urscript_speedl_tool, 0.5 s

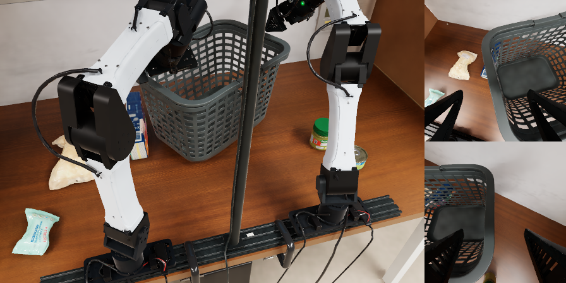R 195 469 1021, -49 73 49, 71 1 70, 97. L -131 463 746, -33 78 54, 86 2 51, 97. Camera 791, 0 68 73, 100 0 0

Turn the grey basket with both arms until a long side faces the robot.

speedl(in_tool([0.001, 0.000, 0.000, 0.00, -0.01, 0.00]), a=5) # right
rq_move(0) # right
speedl(in_tool([0.001, 0.000, 0.000, 0.00, 0.00, 0.00]), a=5) # left
rq_move(0) # left
